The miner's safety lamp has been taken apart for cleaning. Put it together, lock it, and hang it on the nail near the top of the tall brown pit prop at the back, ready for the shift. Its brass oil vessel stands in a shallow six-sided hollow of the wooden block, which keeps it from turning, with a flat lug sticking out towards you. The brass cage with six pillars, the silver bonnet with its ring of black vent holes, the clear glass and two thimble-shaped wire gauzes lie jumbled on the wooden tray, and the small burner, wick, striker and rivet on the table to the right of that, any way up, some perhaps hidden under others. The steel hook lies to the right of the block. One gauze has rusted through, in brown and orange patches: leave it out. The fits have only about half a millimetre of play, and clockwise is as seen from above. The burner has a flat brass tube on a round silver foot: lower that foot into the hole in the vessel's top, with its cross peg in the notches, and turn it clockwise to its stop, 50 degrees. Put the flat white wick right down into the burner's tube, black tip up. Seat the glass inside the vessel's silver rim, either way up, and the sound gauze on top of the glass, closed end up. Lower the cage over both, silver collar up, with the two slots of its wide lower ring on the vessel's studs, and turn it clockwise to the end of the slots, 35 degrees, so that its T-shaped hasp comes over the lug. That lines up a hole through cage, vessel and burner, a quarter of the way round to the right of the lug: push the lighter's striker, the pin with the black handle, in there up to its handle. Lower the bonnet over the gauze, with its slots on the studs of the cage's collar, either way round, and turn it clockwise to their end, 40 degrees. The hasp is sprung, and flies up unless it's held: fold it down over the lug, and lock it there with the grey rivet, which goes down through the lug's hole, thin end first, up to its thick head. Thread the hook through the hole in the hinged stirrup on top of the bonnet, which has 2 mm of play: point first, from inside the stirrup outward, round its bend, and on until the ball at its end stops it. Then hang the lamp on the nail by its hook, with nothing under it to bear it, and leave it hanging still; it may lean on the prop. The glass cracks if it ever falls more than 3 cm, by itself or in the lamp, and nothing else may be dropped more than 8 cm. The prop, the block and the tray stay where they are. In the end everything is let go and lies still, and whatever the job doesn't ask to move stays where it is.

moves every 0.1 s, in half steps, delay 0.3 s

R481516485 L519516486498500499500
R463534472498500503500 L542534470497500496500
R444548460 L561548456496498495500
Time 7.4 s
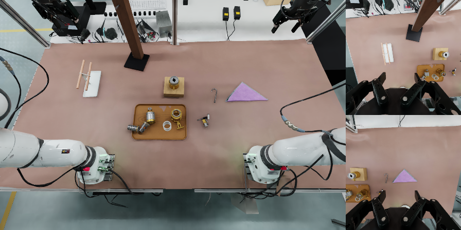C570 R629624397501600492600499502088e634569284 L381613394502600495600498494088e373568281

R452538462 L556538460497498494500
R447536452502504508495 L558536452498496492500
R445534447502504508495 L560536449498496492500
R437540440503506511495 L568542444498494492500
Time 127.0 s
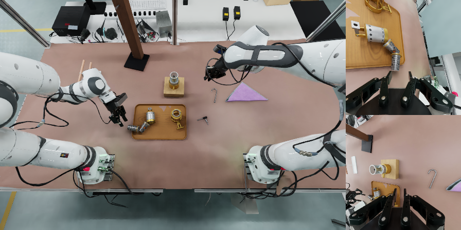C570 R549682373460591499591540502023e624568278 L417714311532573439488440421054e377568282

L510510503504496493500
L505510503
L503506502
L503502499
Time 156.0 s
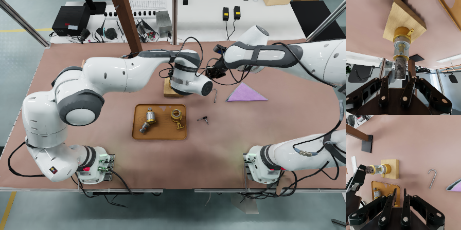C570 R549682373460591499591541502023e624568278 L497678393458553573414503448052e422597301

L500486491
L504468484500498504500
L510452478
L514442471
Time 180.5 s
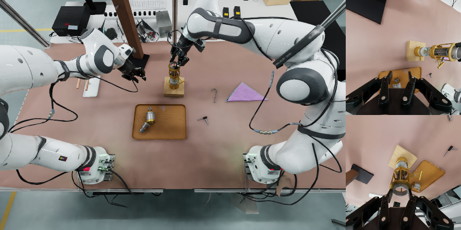C570 R497668388457587475550500413052e604593313 L449682372541591500591459501052e380567274

R495524502
R494524503
R494524503
R494524503
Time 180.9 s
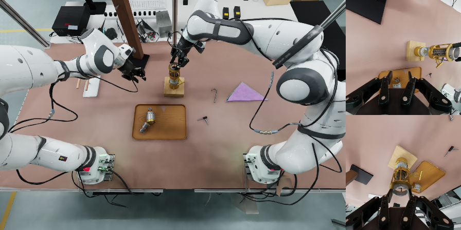C570 R497670388457587475550500413052e604593313 L449682372541591500591459501052e380567274

R494526503
R494528503
R494530503
R492530502
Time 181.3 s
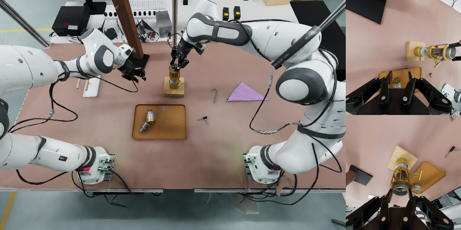C570 R497673388457587475550500413052e604594314 L449682372541591500591459501052e380567274

R492530502
R492522502
R493522501
R493522501
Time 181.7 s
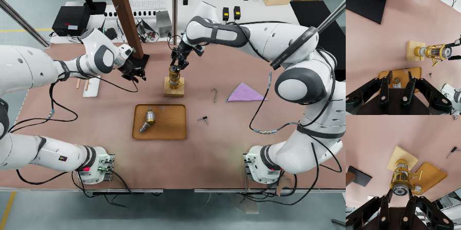C570 R497676388457587475550500413052e604594314 L449682372541591500591459501052e380567274

R493518501
R493518501
R492518502
R493518501
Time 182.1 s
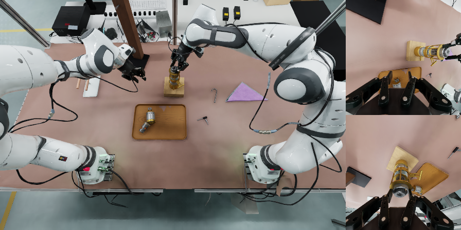C570 R497679388457587475549500413052e603595315 L449682372541591500591459501052e380567274

R493516501
R493514501
R493510501
R493508501
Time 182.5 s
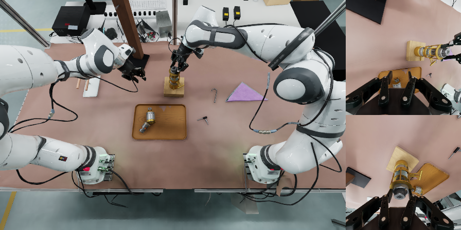C570 R497680388456587475549500413052e603595315 L449682372541591500591459501052e380567274

R493508501
R493506501
R493502501
R494498503
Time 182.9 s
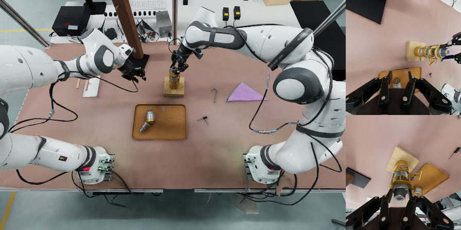C570 R497681388456587475550500413052e603595315 L449682372541591500591459501052e380567274

R495496504
R497496505
R498496503
hold
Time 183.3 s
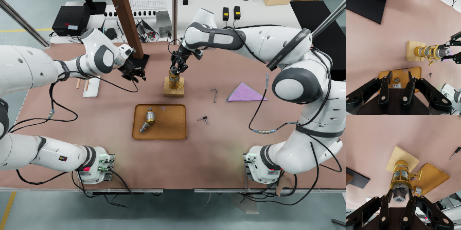C570 R497682388456586475550500413052e603596316 L449682372541591500591459501052e380567274

hold
hold
hold
hold
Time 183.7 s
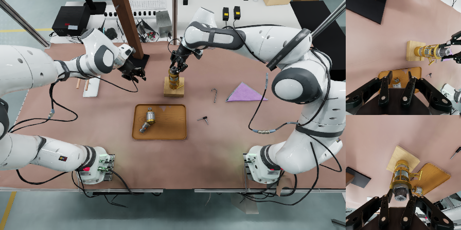C570 R496681389456586475550501413052e603596316 L449682372541591500591459501052e380567274

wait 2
R503500499501502498490
R503502499
R503504499
R503504499
R502506501
R502506501
R502506501
R502506501
R502504501
R502504501
R502504501
R500506500
R500506500
R501506498
R501506498
R502506501
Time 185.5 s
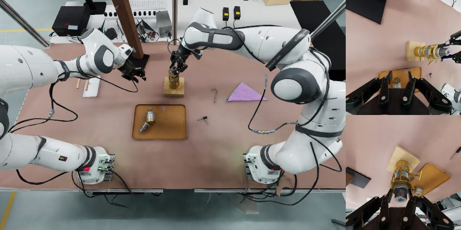C570 R496682389456587476550500413052e602596316 L449682372541591500591459501052e380567274

R502504501
R502504501
R502506501
R500508500
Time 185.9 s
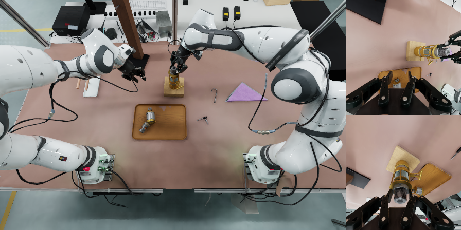C570 R496683389456587476549500413052e602596316 L449682372541591500591459501052e380567274

R500512500
R500514500
R500516500
R500518500
R500518500
R500512500
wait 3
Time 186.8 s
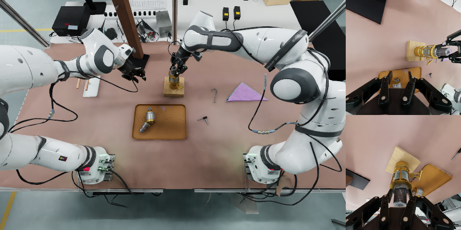C570 R496686389456587476549500413052e602597316 L449682372541591500591459501052e380567274

hold
R500504500
R500510500
R500514500
R500518500
R500518500
R500520500
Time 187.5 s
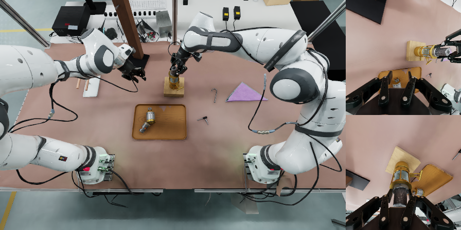C570 R496687389456587476548500412052e602597316 L449682372541591500591459501052e380567274

R500522500
R500524500
R500524500
R500524500
R499524502500502500490
R499524502500506500490
R499524502500514500490
R499524502500522500490
R500524504500532500490
R500524504500540500490
R500522504498544499490
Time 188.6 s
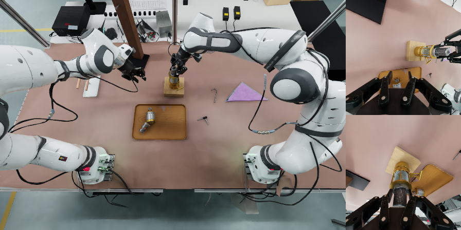C570 R496687389456587477548501412052e602596316 L449682372541591500591459501052e380567274

R502522505498546499490
R505518503497546498490
R505514503497548498490
R507512504496550500490
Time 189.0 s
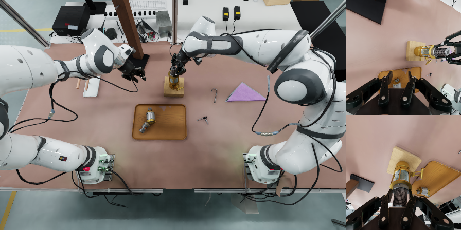C570 R495687389452586484536502407053e603593313 L449682372541591500591459501052e380567274

R507510504494552499490
R508510502494552499490
R510508503494552499490
R511506501496552500490
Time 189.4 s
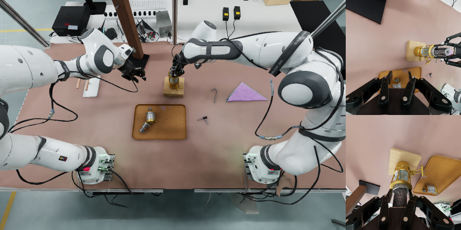C570 R495688390450586495515503401053e602590309 L449682372541591500591459501052e380567274

R511506501495552502490
R512504500495540502490
R511500497496524500490
R511500497496512500490
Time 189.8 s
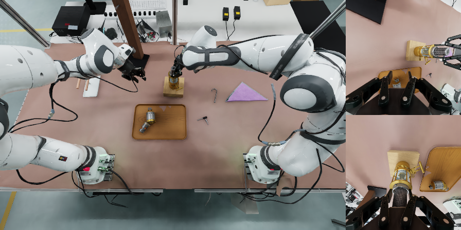C570 R495688390450586504496503400053e601588306 L449682372541591500591459501052e380567274

R509500496494508499490
R509500496494506499490
R509500496496506500490
R510500494
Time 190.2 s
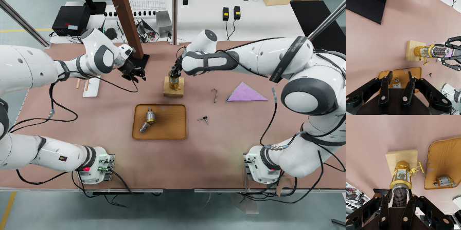C570 R495689391450586510485503401052e601587304 L449682372541591500591459501052e380567274

R508500493
R508500493
R507500492
R507500492
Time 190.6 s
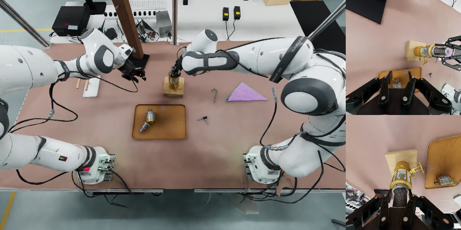C570 R495689391450586510482501402052e601587304 L449682372541591500591459501052e380567274

R506500494
R506502494
R504502493
R503502495
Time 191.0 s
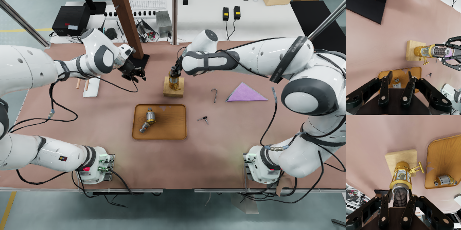C570 R495688391450586510482501402052e601587303 L449682372541591500591459501052e380567274

R501502494
R500502496
R500502496
R497502496
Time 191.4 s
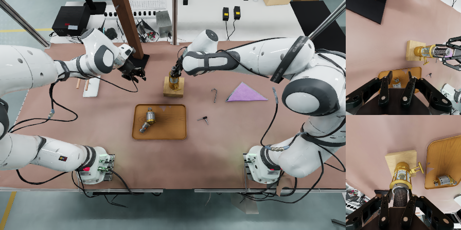C570 R496688391450586510481501402052e601586303 L449682372541591500591459501052e380567274

R497502496
R497502496
R497502496
R497502496
R497502496
R497502496498498499514
R497502496498498499512
R497502496498498499512
R496498503500500500506
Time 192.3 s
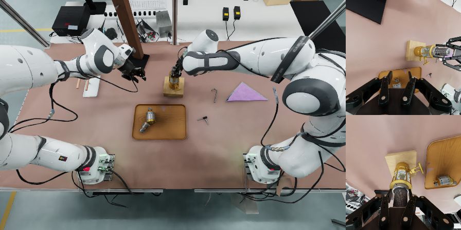C570 R496688391450586510481501402052e601586303 L449682372541591500591459501052e380567274

R493490512
R493490512
R493490512
R493490512
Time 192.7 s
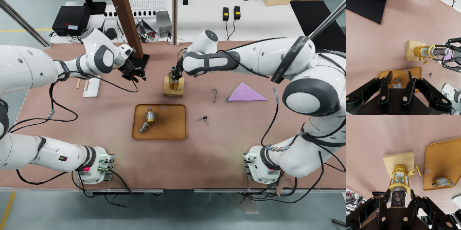C570 R497690389451587508482499402065e601586303 L449682372541591500591459501052e380567274

R493490512
R493490512
R494494510
R496496507503492502500
R498498503503482499500
R499500502503472499500
R500504500500464500500
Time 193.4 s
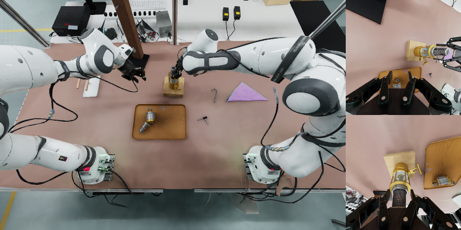C570 R496688390451587509482500402065e601586303 L449682372541591500591459501052e380567274

R500506500500460500500
R496508503499460502500
R494512503499460502500
R490514501499460502500
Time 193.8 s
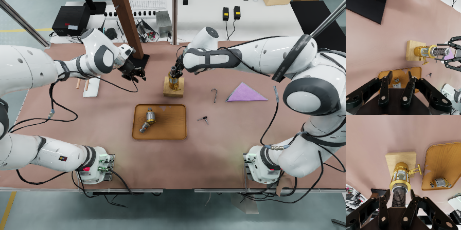C570 R497687389451587504494501400065e602586304 L449682372541591500591459501052e380567274

R489514503499460502500
R489514503499460502500
R491512504499458502500
R494514506499458502500
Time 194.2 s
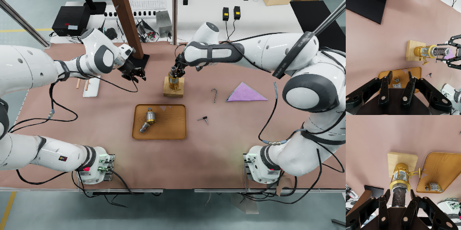C570 R497687389451587497509501400065e603588306 L449682372541591500591459501052e380567274

R496514507499468502500
R497516510500478500500
R498516508500486500460
R499516506501488498460
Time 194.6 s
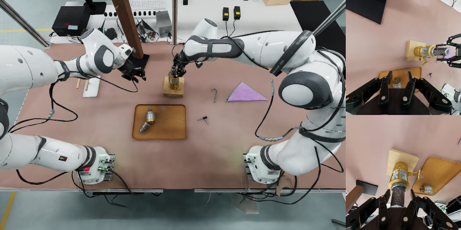C570 R496686388452587487527500404065e603590310 L449682372541591500591459501052e380567274

R500514504501490498460
R502516501501490498460
R503516502501492498460
R503516502501494498460
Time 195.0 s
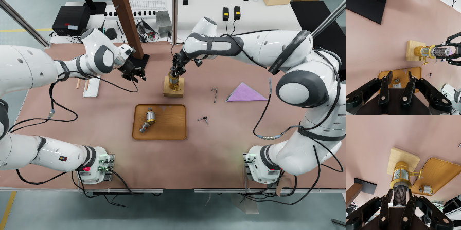C570 R496687389451586486529501404052e602592311 L449682372541591500591459501052e380567274

R503514502
R503514502
R503514502
R503514502
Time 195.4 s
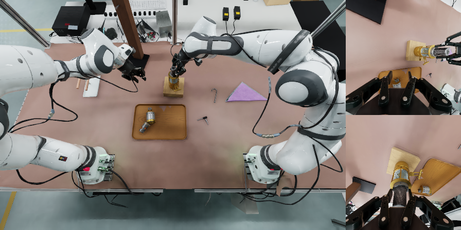C570 R496687389452586484532500405052e603593312 L449682372541591500591459501052e380567274

R503516502501494498490
R503518502501488498490
R503518502501488498490
R503518502501492498490
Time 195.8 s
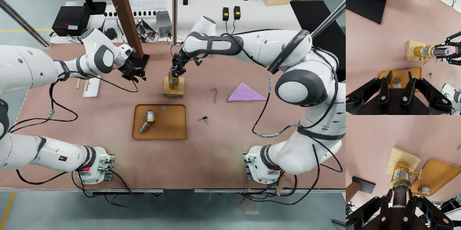C570 R496687389452586484532500405052e603593312 L449682372541591500591459501052e380567274

R503518502
R503518502
R503518502
R503518502
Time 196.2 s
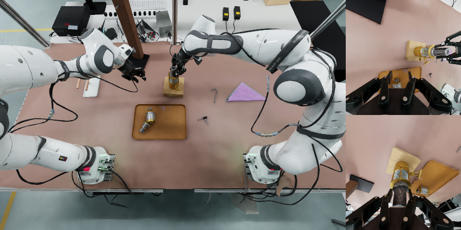C570 R496687389453586482537500407052e602594313 L449682372541591500591459501052e380567274

R503518502
R503518502
R503518502
R503518502
R503518502
R503518502
R503518502
R503512502
R503508502
R503510502
R503514502
R503518502
R503520502
R503524502
R503528502
R503528502
R503530502
R503528502501504498490
R503528502501508498490
R503528504501516498490
R503528504501526498490
R503528504501534498490
R503528504503540499490
R503526504503544499490
R503524504502548501490
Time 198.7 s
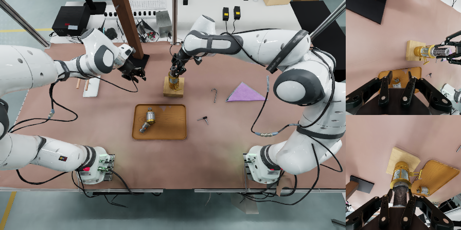C570 R496687389453586483533500406052e602593313 L449682372541591500591459501052e380567274

R504522505502550501490
R506520506502552501490
R509520505502552501490
R500500500500500500490
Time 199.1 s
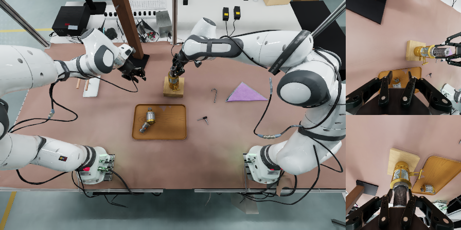C570 R495687389451587491519500402052e603591311 L449682372541591500591459501052e380567274

R500500500500500500490
R502510497500492500490
R500510500
R498510499
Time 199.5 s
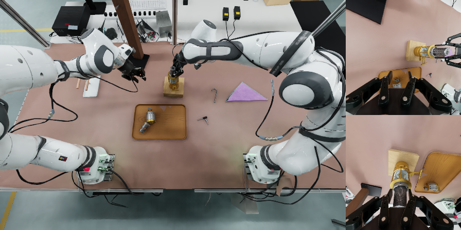C570 R495687389451587493514500401052e603590309 L449682372541591500591459501052e380567274

R498510499
R498510499
R501510498499502502490
R503510499498502503490
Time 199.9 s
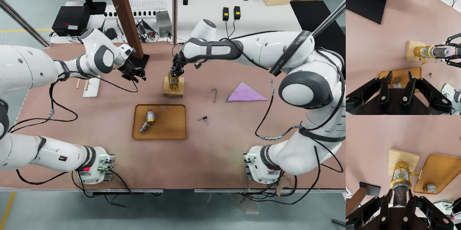C570 R495687389452587492517500401052e603590310 L449682372541591500591459501052e380567274

R503514499
R503518499
R503518499
R503518499
R503518499
R503518499
R503518499498508503490
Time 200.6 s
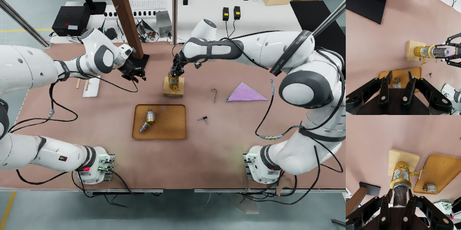C570 R495687389451587492517500401052e603590310 L449682372541591500591459501052e380567274

R502518501498514503490
R502518501498522503490
R502518501498530503490
R502516501498538503490
R502516501499542502490
R503516502499544502490
R503514502499544502490
R506514501499546502490
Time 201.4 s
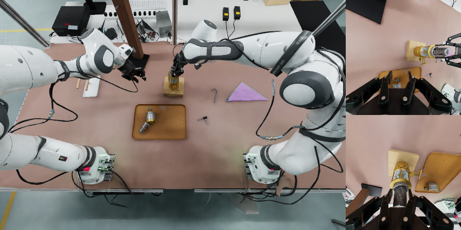C570 R495687390451587496508500400052e603589309 L449682372541591500591459501052e380567274

R508514502499546502490
R511514501499536502490
R512514500499528502490
R514516499499520502490
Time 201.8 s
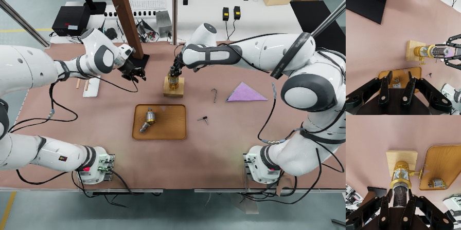C570 R494686390450587503493500400052e602588306 L449682372541591500591459501052e380567274

R514516499499518502490
R514516499499518502490
R514514499499518502490
R514516499499516502490
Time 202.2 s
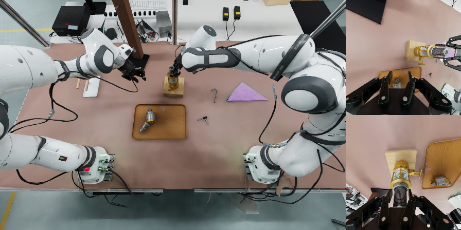C570 R494686390451587506489500401052e601587305 L449682372541591500591459501052e380567274

R514516499499516502490
R514516499499516502490
R514516499499516502490
R514516499499516502490
R514514499499516502490
R514516499499516502490
R516514500499512502490
R519514499499508502490
R519514499499506502490
R522512498499502502490
R521512500
R521512500
R519512499497504501516
R519512499499504502516
R519512499499504502516
R518510501498506503510
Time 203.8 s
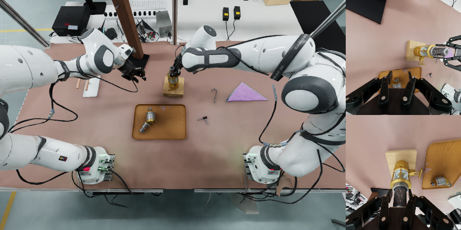C570 R494686390451587506489501401052e601587305 L449682372541591500591459501052e380567274

R508490502500506504500
R503484499500506504500
R502484497
R501484494
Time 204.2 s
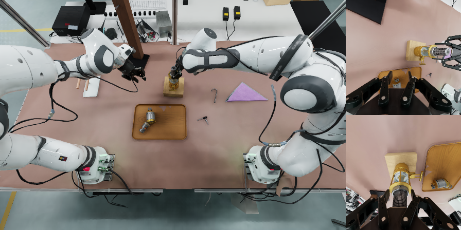C570 R496690390451587505489500401068e601588306 L449682372541591500591459501052e380567274

R501484494
R501484494
R501488494
R505478496
